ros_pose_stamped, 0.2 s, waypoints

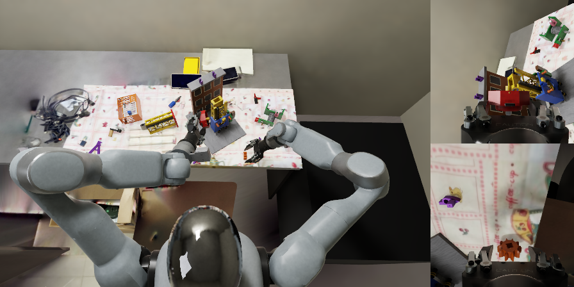R 492 -173 22, 1 50 -86, -100 1 0, 62. L 528 22 313, 85 -26 -46, -51 -23 -83, 65. Camera -1 -19 1221, 43 -1 -90, -2 -100 0
right_pose: {position: {x: 0.4918, y: -0.1727, z: 0.0216}, orientation: {x: -0.679, y: 0.687, z: 0.183, w: 0.187}}
right_gripper: {position: 0.0620}
left_pose: {position: {x: 0.5276, y: 0.0218, z: 0.3130}, orientation: {x: -0.626, y: 0.580, z: -0.470, w: 0.225}}
left_gripper: {position: 0.0650}

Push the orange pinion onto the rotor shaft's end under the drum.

right_pose: {position: {x: 0.4928, y: -0.1715, z: 0.0224}, orientation: {x: -0.678, y: 0.687, z: 0.183, w: 0.188}}
right_gripper: {position: 0.0225}
left_pose: {position: {x: 0.5275, y: 0.0215, z: 0.3129}, orientation: {x: -0.625, y: 0.581, z: -0.470, w: 0.226}}
left_gripper: {position: 0.0235}
